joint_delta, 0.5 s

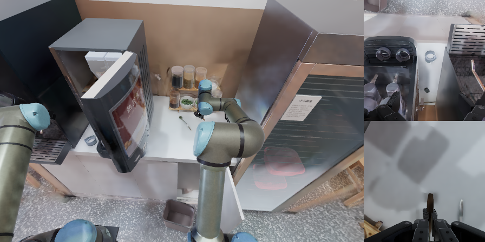R joints 91 -52 75 -124 -93 -35, 764 -171 113, 17 -4 -99, -58 80 -13, 5. L joints 110 -115 106 -111 -100 17, 371 529 444, 51 1 -86, -2 100 0, 88. Camera -93 -59 969, 69 2 -73, 6 -100 3

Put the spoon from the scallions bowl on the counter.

R501570520415506502495
